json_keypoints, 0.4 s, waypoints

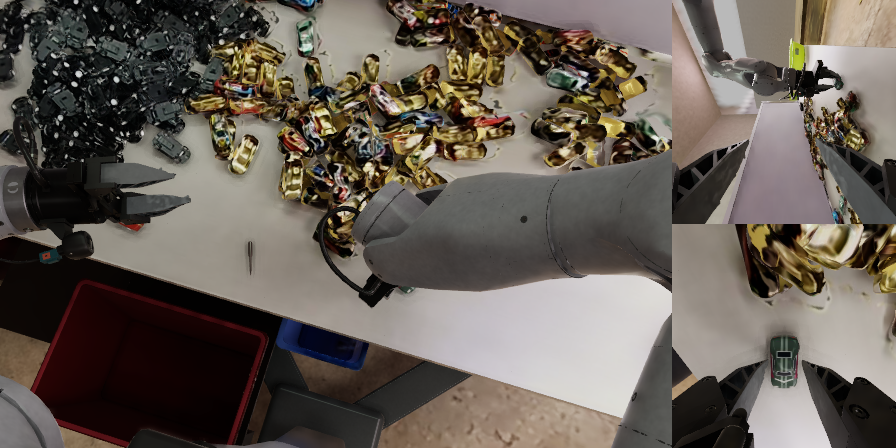R 318 -49 19, 8 -6 -99, 91 -40 10, 39. L 299 240 213, 38 -92 0, 0 0 -100, 77. Camera 117 -14 842, 29 8 -95, 28 -96 0
{"right": {"points": [307.7, -42.2, 138.1, 291.0, -37.5, 15.8, 344.9, -60.9, 21.8]}, "left": {"points": [252.8, 351.2, 213.0, 298.8, 240.6, 163.9, 298.4, 240.1, 261.3]}}

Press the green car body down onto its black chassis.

{"right": {"points": [307.9, -42.1, 136.3, 298.7, -40.9, 14.9, 337.2, -57.5, 19.1]}, "left": {"points": [253.8, 351.6, 213.1, 298.7, 240.5, 163.5, 298.5, 240.0, 261.8]}}
